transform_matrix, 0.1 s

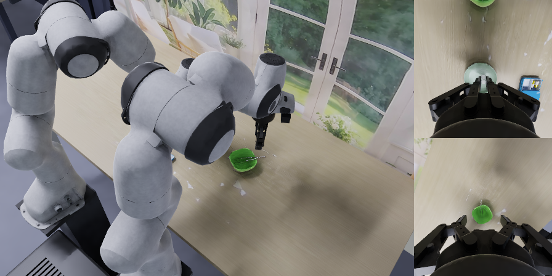R 502 -230 176, 0 1 -100, -85 -52 0, 85. L 473 25 52, 2 1 -100, -100 -4 -2, 12. Camera -221 -588 1122, 50 40 -77, 62 -78 0
right matrix: 0.522 -0.853 0.002 0.502 -0.853 -0.522 0.006 -0.230 -0.004 -0.005 -1.000 0.176; gripper: 0.085
left matrix: 0.041 -0.999 0.016 0.473 -0.999 -0.041 0.005 0.025 -0.004 -0.016 -1.000 0.052; gripper: 0.012

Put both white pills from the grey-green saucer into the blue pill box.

right matrix: 0.522 -0.853 0.002 0.501 -0.853 -0.522 0.007 -0.230 -0.005 -0.005 -1.000 0.176
left matrix: 0.036 -0.999 0.015 0.413 -0.999 -0.036 0.005 0.035 -0.005 -0.015 -1.000 0.067; gripper: 0.000
